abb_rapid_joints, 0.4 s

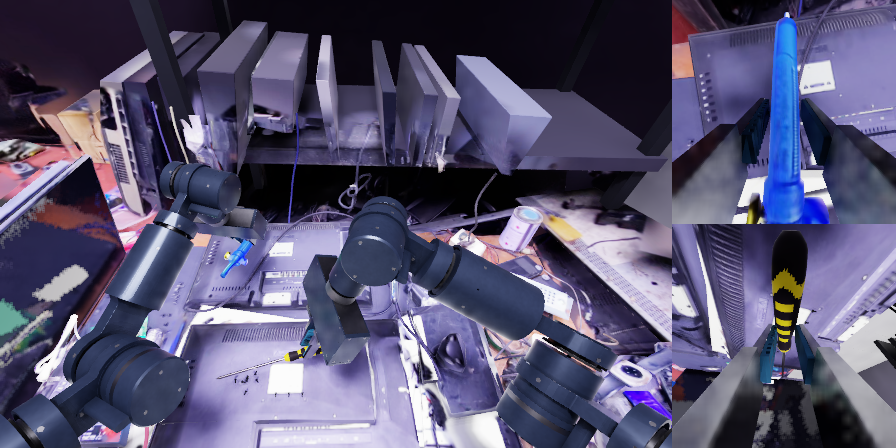R joints 156 -117 33 57 60 -91 -36, 424 58 156, -12 38 -92, -95 -30 0, 17. L joints 21 117 -94 -41 17 86 -9, 713 232 141, 42 -10 -90, -17 -99 3, 27. Torso joints 567. Base. Camera 151 -1 719, 73 1 -68, 0 -100 -1
T_ROB_R: MoveAbsJ [155.7,-117.0,32.8,57.1,59.7,-91.3,-35.7], vmax, fine, tool0;
T_ROB_R: g_MoveTo 17.1;
T_ROB_L: MoveAbsJ [20.5,117.2,-94.0,-40.8,16.6,85.9,-9.3], vmax, fine, tool0;
T_ROB_L: g_MoveTo 27.4;
Set_torso [566.9];
Set_base [0.0,0.0,0.0];

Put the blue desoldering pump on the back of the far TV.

T_ROB_R: g_MoveTo 7.7;
T_ROB_L: MoveAbsJ [13.3,120.7,-99.3,-28.0,18.7,79.9,-6.9], vmax, fine, tool0;
T_ROB_L: g_MoveTo 16.9;
